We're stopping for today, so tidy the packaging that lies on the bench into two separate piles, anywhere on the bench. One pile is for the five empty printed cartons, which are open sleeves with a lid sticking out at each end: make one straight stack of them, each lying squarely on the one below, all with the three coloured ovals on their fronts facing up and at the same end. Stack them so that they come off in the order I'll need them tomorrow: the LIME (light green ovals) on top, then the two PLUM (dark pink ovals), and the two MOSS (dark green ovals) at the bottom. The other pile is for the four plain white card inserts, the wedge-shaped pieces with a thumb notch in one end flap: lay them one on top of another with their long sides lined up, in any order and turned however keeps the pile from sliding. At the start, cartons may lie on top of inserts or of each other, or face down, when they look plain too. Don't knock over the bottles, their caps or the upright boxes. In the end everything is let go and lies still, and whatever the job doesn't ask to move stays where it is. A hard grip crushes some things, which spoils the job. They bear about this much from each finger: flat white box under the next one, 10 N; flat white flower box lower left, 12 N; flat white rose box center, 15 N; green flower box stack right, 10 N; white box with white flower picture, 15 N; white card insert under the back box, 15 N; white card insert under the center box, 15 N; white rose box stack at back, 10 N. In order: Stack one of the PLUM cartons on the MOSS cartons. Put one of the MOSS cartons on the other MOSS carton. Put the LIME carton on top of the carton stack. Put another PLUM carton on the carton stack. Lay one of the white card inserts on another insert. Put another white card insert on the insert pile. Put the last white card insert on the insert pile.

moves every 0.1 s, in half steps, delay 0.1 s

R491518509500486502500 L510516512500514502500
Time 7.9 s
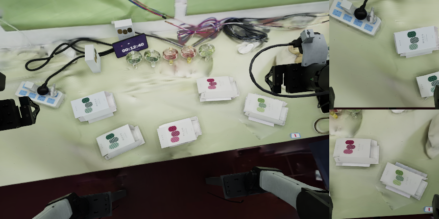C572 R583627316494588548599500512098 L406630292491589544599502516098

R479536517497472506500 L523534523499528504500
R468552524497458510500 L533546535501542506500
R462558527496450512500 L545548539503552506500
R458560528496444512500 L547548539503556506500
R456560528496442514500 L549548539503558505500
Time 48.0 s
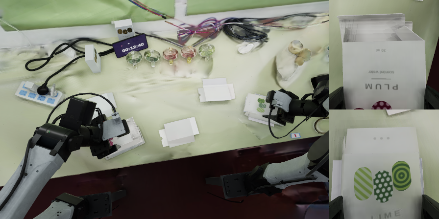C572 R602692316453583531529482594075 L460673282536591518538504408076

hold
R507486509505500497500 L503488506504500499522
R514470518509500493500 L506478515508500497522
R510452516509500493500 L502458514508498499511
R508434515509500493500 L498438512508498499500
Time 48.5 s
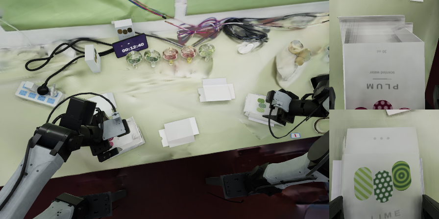C572 R602692316453583531529482594075 L460673282536591519538504408097

R482432501505496495500 L478432513508490501500
R457438492503492496500 L462436515510482503500
R451452487501492496500 L456448514510478503500
R438464483500490498500 L445448519513476506500
R425474473496490497500 L435448519513472508500
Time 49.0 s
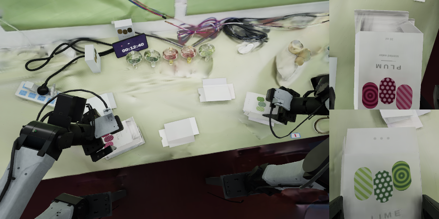C572 R596684314452583529526482595075 L456666282534592520544503410097

R416476466494488499500 L427446520513468508500
R437478475496492497500 L445452519513476508500
R441478476496494497500 L443450520515476508500
R431480472494494497500 L435448519513474508500
R418476466494490497500 L423442519515470510500
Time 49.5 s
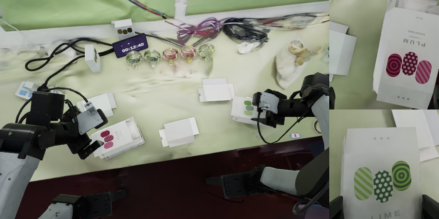C572 R580680308449583523517484597075 L443661285527592528560506421097

R441480476496494497500 L443450516515478510500
R443480476496496497500 L450454513515482510500
R435482471494496497500 L448454511513482510500
R422478467494492497500 L438450513513478510500
R443480476 L452456511513484510500
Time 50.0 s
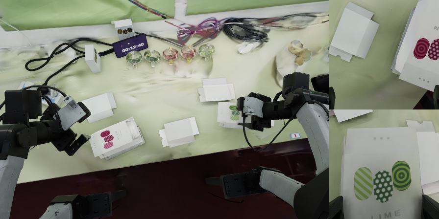C572 R567677303448584517510486599075 L434657287520592534570511430097

R445484476494498497500 L456460510511484510500
R437484471494498497500 L456460508509484509500
R424480465494494497500 L448456509511482510500
R444482478 L458464508509486509500
R446482480498500498500 L463468507507486509500
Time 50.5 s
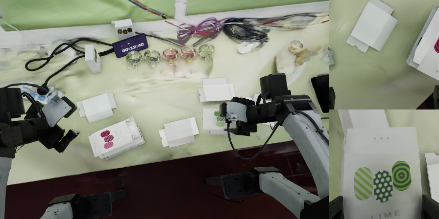C572 R553674297447584510502489599075 L426652289514591540577515438097

R438480479498498498500 L461468507507486509500
R425476471498496498500 L454464508507484509500
R446478482 L463470507505488507500
R445474486500502498500 L467470505505488507500
R435468487502498498500 L467472505505488507500
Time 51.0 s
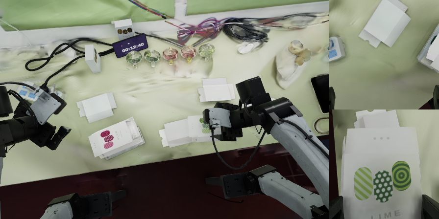C572 R541673292448585503496494600075 L421650290510590542581517444097

R420462483504494501500 L463468507507486509500
R440464494 L469472504505490509500
R440470494502502500500 L471472504505490509500
R431468490500498498500 L469472504505490509500
R415464486502496500500 L467470503505488509500
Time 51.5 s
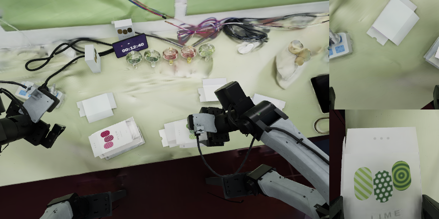C572 R528671286448586499489495599075 L417648291507590544584519449097

R436468493 L473474502503490506500
R437468491502500502500 L475474503503490506500
R429466488502496500500 L475476503503490506500
R411462484502492502500 L473474502505490507500
R433466489 L476476501505490507500
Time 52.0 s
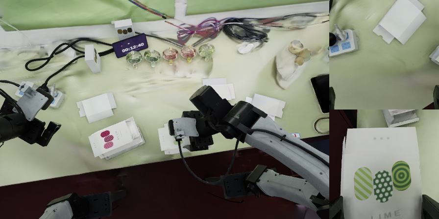C572 R515668282450586493483498598075 L414647292504589545585520452097

R433466489503498505500 L477474503505492507500
R425464486504496503500 L477474503505492507500
R410462481504492503500 L477474503505492507500
R431468486503496505500 L481476503503492506500
R433468485501496504500 L481476503503492506500
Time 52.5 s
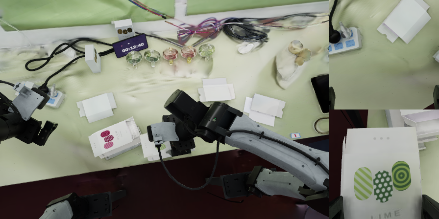C572 R501665277451586488476500597075 L412646292503589545587521454097

R424466481501496504500 L482476501503492506500
R409462475501492504500 L482476499503492506500
R434470481502494502500 L482478499503492506500
R436470481502494502500 L484478500503492506500
R428468478502494502500 L484480500503492506500
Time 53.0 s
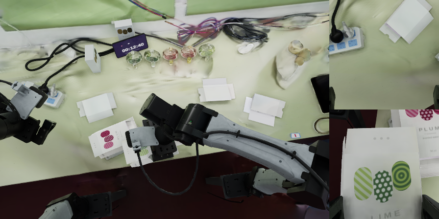C572 R487662273451586484471501596075 L411645292502589546587521455097

R415466472502492502500 L484478500503492506500
R433472474502494502500 L484478500503492506500
R444474480502494502500 L488484500503494505500
R452474483 L492492499
R452474483503496505500 L496496499
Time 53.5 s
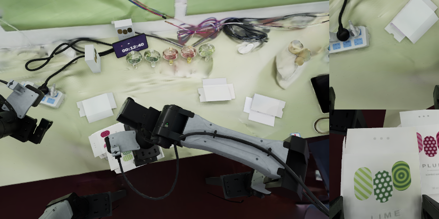C572 R474659269452586480466503594075 L409643292498588547588524458097

R458478482502496502500 L498496500
R464478485
R467480487501496504500
R471480488
R474480486
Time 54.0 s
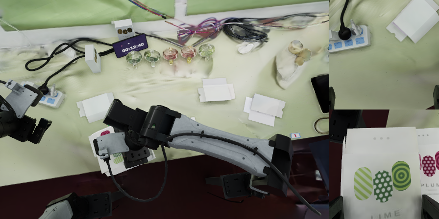C572 R469658268453586479464504593075 L408643292497588547588524459097

R472478484
R472480482502496502500
R478482485
R484484488
R487484490
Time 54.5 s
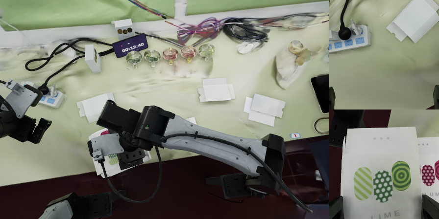C572 R466658267453586478463504593075 L408643292497588547588524459097

R489484490
R491488493
R496494497
hold
hold
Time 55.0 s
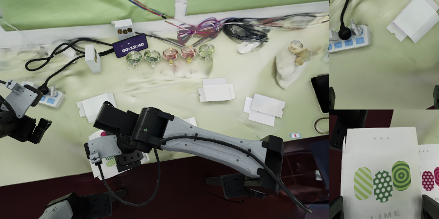C572 R465655265452585478462503592075 L408643292497588547588524459097

hold
hold
hold
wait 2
R489502521
R478504541
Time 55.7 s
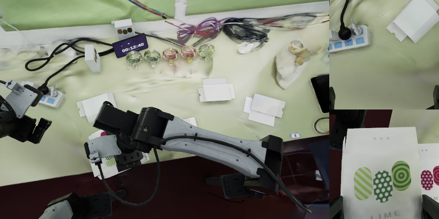C572 R465655266453585478462503593075 L408643292497588547588524459097

R469508566
R469510578
R473506579
R480502556499494506500
R485508538499492506500
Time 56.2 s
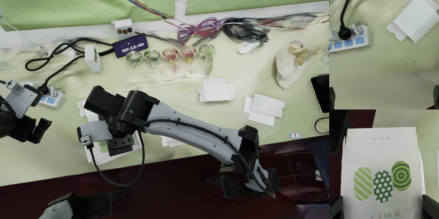C572 R458658277454586479464503593075 L408643292497588547588524459097

R490514531497494506500
R492520529497496504500
R494520529
R494512525497496504500
R495508520499496506500
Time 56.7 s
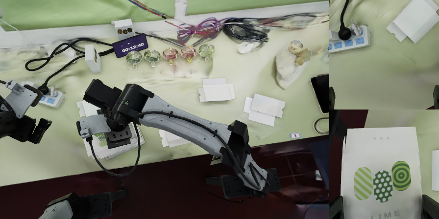C572 R456661281454586478462503592075 L408643292498588547588524459097

R498510514499498506500
R501516510
R509524507
R511518506
R509506507
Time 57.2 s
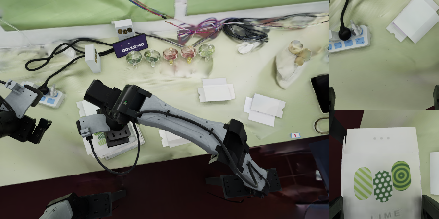C572 R455665282453586478461502592075 L408643292498588547588524459097

R509496507
R509494507
R509494507
R509494507
R509492505
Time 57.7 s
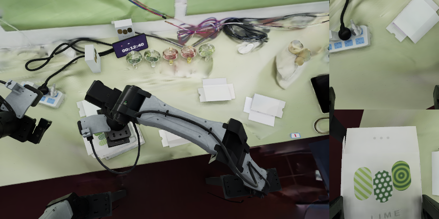C572 R455666282453586478461503592075 L408643292498588547588524459097

R509492505
R507492505
R504492503
R502492502
R502492500
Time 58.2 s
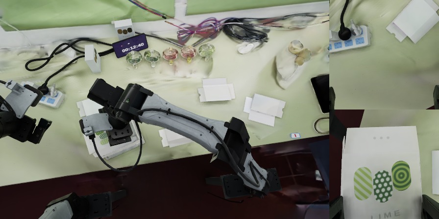C572 R456666283453585477461504592075 L408643292498588547588524459097

R500492500
R500492500
R500494502
R500496500
hold
hold
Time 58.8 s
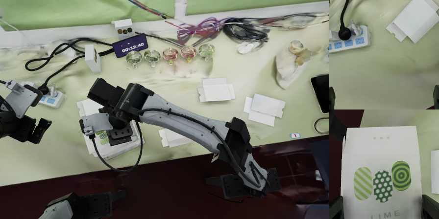C572 R456665283453585477461503592075 L408643292498588547588524459097

hold
hold
hold
R494492501500500502524
R489482505501500506524
R491460505501502504512 L516514514496506501500
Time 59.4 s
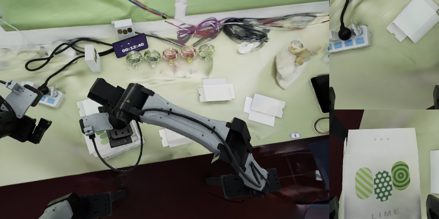C572 R456665283453585477461503592092 L408643292498588547588524459097

R494438503499504504500 L530528530492514503500
R501440506494514499500 L542544546487518506500
R509468509487522490500 L545560555485520508500
R517492510484528484500 L541562552482518510500
R522508517484530482500 L542566548481516509500
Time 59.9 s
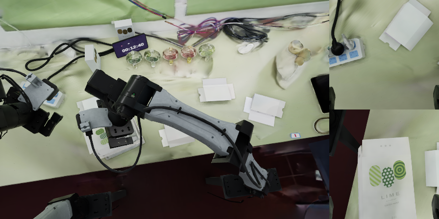C572 R459652283451585478466504594097 L416647300502590545581525447097

R529526520481532479500 L542570548480516511500
R536528519483532479500 L541566550482516512500
R544524518483534479500 L543562552484516512500
R549510513484534484500 L543558554486518512500
R549496511486534488500 L543552556488518512500
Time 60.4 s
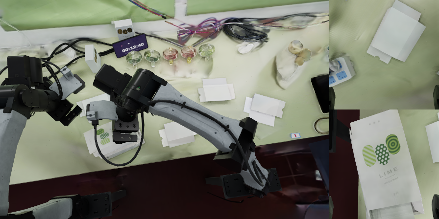C572 R467655286459588478487518598097 L427659310503594533570521432097

R549492513488534488500 L545554557488520512500
R544498514488534488500 L546554559488522514500
R542504514488534488500 L547556557488522514500
R550508517486538486500 L547558555486524514500
R556506520488542486500 L547560555486524512500
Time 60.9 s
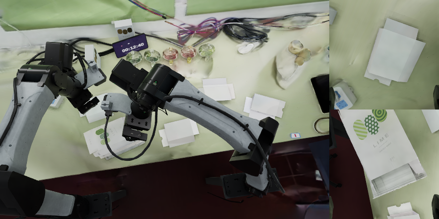C572 R477654288461590480506525597097 L435668320503597526560519422097

R540502516491532491500 L533546539490518511500
R544502516491536489500 L530550530488518510500
R550504517490540488500 L532550531488518512500
R562508521488546486500 L538558534488520512500
R565504525488550486500 L537566527486520512500
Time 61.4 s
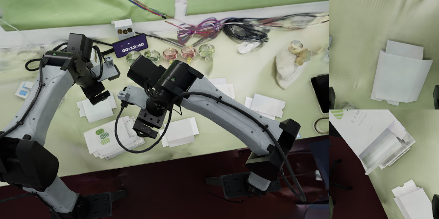C572 R488653290463591483530529591097 L442675329502598520550517415097

R565504523488550484500 L526564514486518512500
R565506523488550484500 L518558504488518510500
R570510522488552484500 L511554493490516511500
R572510520488552482500 L506552489490516511500
R572508520488552482500 L502554482490514511500
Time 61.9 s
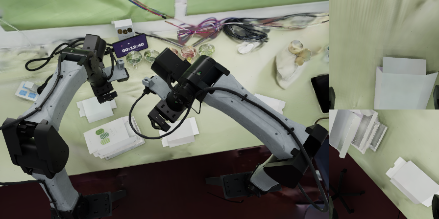C572 R503653295466593489561531573097 L447682332500599516540514409097

R570508520490552482500 L502562474486512510500
R572510520490554482500 L500562472486510510500
R572510520491554481500 L502558474487510508500
R574510520491554481500 L502554474487508508500
R574512522493554481500 L501550476489508509500
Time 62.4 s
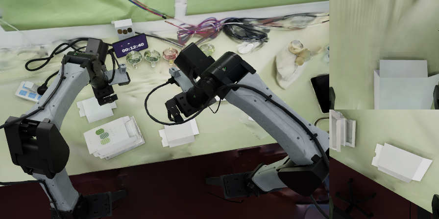C572 R516652299471595494582528550097 L446686330499599514536513407097

R550512515494540485500 L503546478489506509500
R544510514496536485500 L503542480489506509500
R543510512494534485500 L503540480491504507500
R549512513494536485500 L501540480489504507500
R535510511496526487500 L501540480489504507500
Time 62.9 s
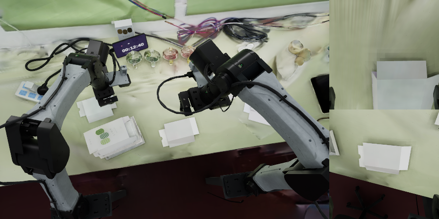C572 R527652302477597499594523525097 L447688329499599513534513407097

R529510508495522489500 L500532484491504507500
R527510508495520489500 L500522488493502505500
R527510508495520489500 L499512496
R525510508497518490500
R523510505497518490500
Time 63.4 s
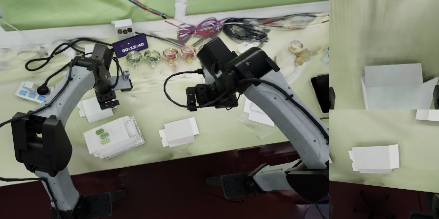C572 R531652303480598500597520515097 L447692327496600509532510406097

R525510506497518490500
R525508506495518491500
R522510505495514491500
R514510504497508494500
R508510503497506494500
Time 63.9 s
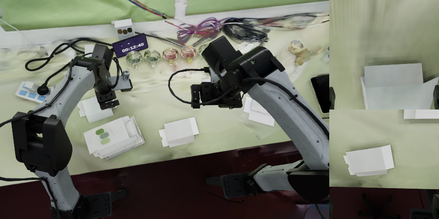C572 R534652304482598502598518507097 L447692327496600509532510406097

R508508501497504494500
R506508503497504494500
R506508503497504494500
R503508505
R501508504
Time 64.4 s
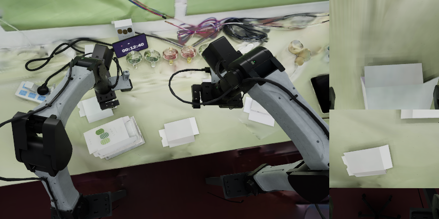C572 R535653304483599502598517505097 L447692327496600509532510406097

R499506504
R499506504
R497506504
R497502504
hold
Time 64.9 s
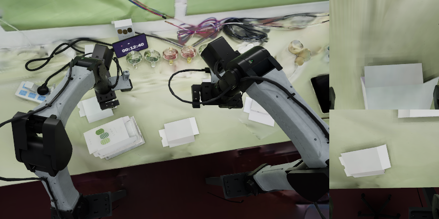C572 R535654304485599501599515504097 L447692327496600509532510406097

hold
hold
hold
hold
hold
R523500505501516496500
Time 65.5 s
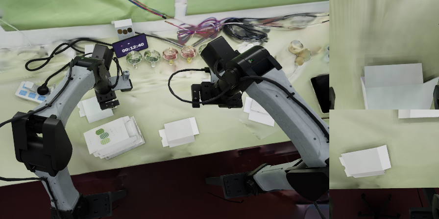C572 R535653305485599501599515504097 L447692327496600509532510406097

R547500513499532490500
R555500512500536488500
R549500509500534488500
R541498508501530490500
R540498506501528490500
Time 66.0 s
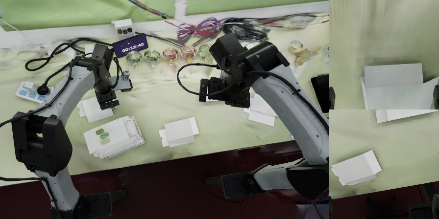C572 R543654307491600501599509487097 L447692327496600509532510406097

R540498506501528490500
R540496506501526490500
R540496506503528490500
R539496508503528490500
R539496508503528490500
